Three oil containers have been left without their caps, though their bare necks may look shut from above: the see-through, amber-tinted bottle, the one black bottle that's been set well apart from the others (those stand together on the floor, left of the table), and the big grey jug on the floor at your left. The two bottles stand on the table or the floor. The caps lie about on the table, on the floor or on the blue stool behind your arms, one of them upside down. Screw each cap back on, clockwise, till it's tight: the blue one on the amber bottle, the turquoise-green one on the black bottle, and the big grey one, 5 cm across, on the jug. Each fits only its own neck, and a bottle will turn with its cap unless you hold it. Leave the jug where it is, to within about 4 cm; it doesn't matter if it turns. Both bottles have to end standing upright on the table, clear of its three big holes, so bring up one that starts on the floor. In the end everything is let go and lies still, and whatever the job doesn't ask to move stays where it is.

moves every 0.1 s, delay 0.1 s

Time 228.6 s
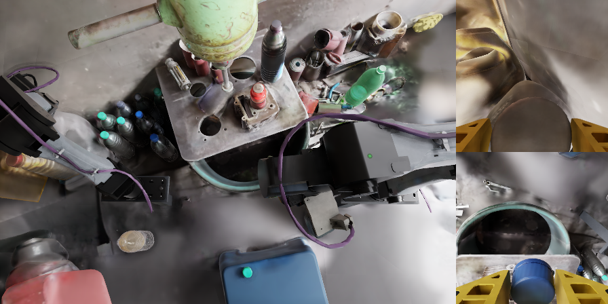C573 R520645271484599501412486455029 L319696343429569517523500597055

L503512497499499495490
L503511497500499496490
L501505500
L497494504503499502490
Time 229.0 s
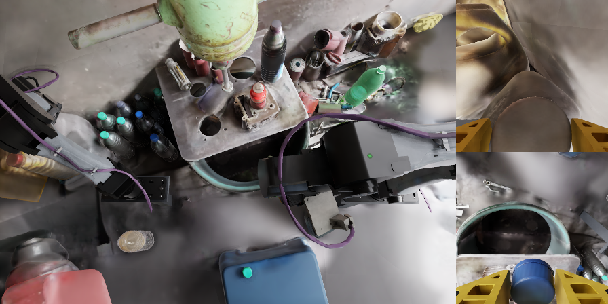C573 R520645271484599501412486455029 L320700341434574514523502597055

L498494504503500502490
L498494504503500502490
L498494504503500502490
L498494504503500502490
L498494504503500502490
L498494504503500502490
L498494504502500502490
L498494504502500502490
L498495503
L498498503502505502490
L498501503501510502490
L499503503501515501490
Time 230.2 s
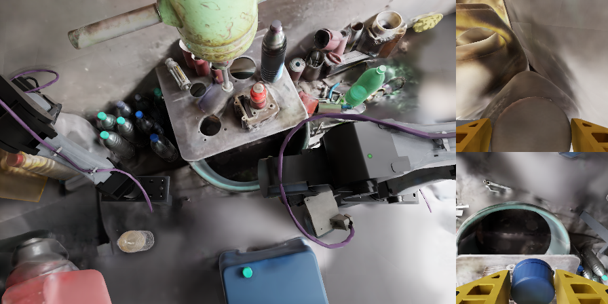C573 R520645271484599501412486455029 L320701341434574514522501597055

L500504502500514501490
L502504501498519500490
L503505500498523499490
L504505500497528498490
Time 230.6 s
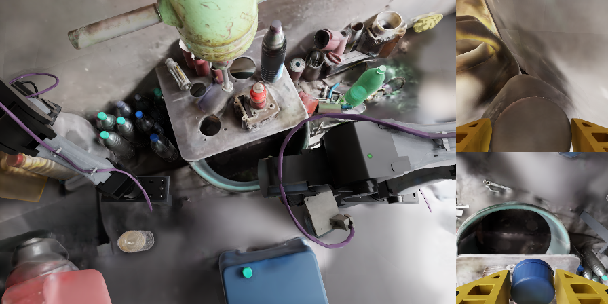C573 R520645271484599501412486455029 L319700342436572525536499593055

L505505499497530498490
L506505499496531499490
L506505498496531500490
L507505498496531500490
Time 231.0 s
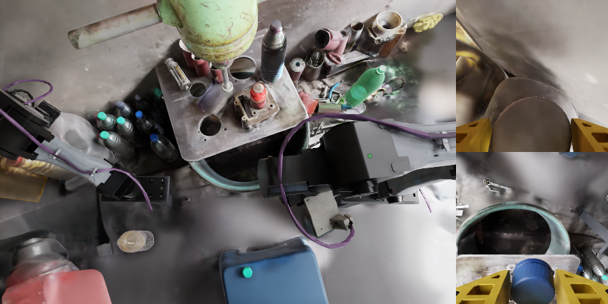C573 R520645271484599501412486455029 L319700343446573542559498580055

L506505498496531501490
L505505499496531501490
L504505500496531501490
L503505501496531501490
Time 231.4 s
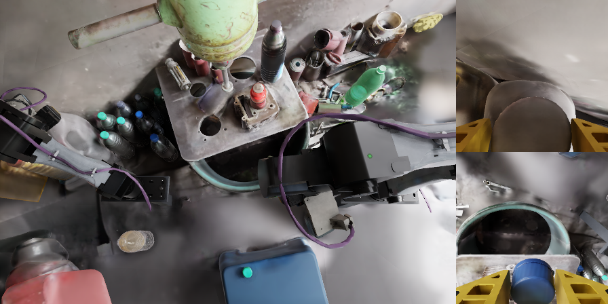C573 R520645271484599501412486455029 L320701342459573555579499561055

L503505501496531501490
L504505500496532500490
L504505499496532500490
L505505498497532501490
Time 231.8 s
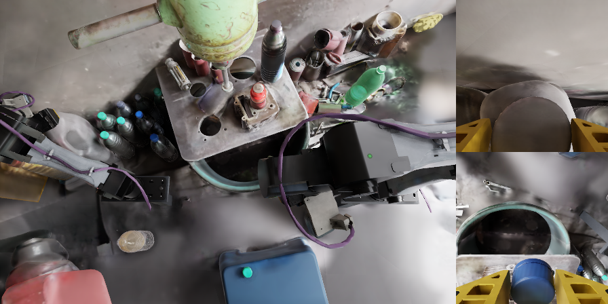C573 R520645271484599501412486455029 L320700343476573564593499537055

L506505497497532502490
L506505497497531502490
L505505497497530502490
L505505496498528502490
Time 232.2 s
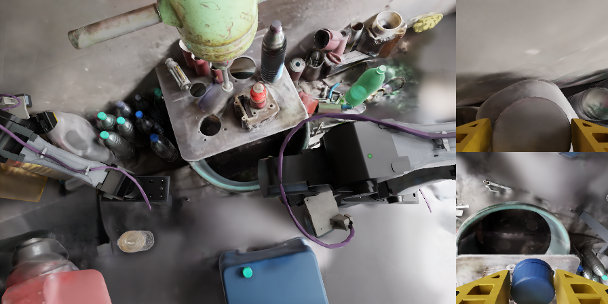C573 R520645271484599501412486455029 L321700344494573568599498511055

L507505495498528502490
L508505495498528502490
L509505496498528501490
L510505496498528501490
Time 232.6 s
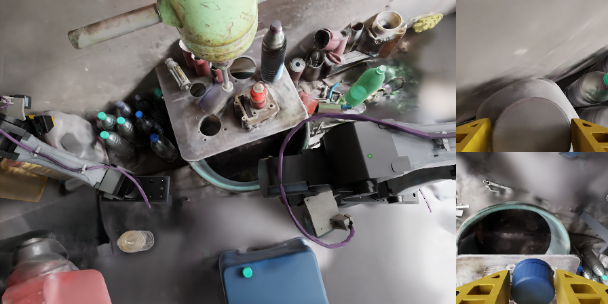C573 R520645271484599501412486455029 L320701344508574567599499488055

L511505495499528501490
L511505494499529501490
L511504494499529501490
L511504494500529501490
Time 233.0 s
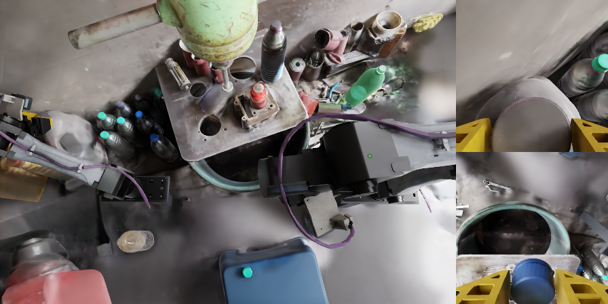C573 R520645271484599501412486455029 L320701344523574563594499467055

L511504494500529501490
L511504494500527501490
L511504494500524501490
L510504495501518501490
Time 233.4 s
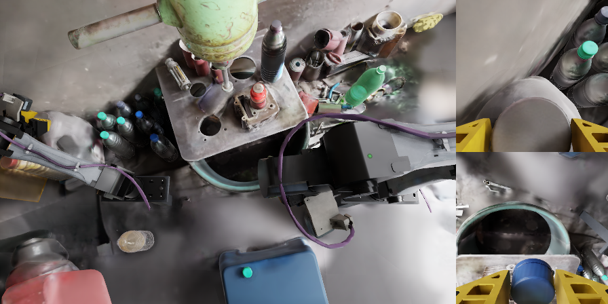C573 R520645271484599501412486455029 L320700343535574557586498449055

L509504496501514501490
L509504497501511500490
L507504498501509501490
L507504498501509500490
